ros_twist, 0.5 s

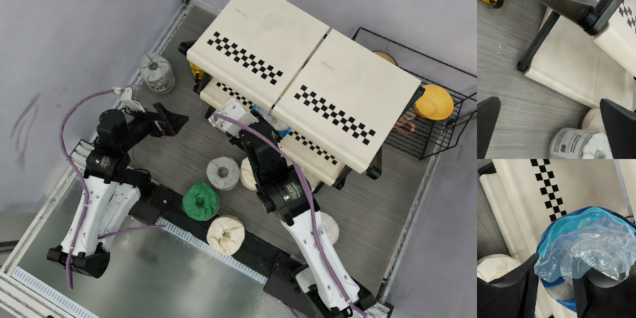R 289 29 343, 64 54 -55, 77 -44 46, 31. L 243 285 207, 92 -14 -37, 12 -79 59, 103. Camera 70 -35 988, 19 10 -98, 47 -88 0

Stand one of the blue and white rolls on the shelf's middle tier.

right_twist: {linear: {x: 0.000, y: 0.000, z: 0.001}, angular: {x: 0.00, y: 0.00, z: 0.00}}
right_gripper: {position: 0.044}
left_twist: {linear: {x: 0.000, y: 0.000, z: 0.000}, angular: {x: 0.00, y: 0.00, z: 0.00}}
left_gripper: {position: 0.103}
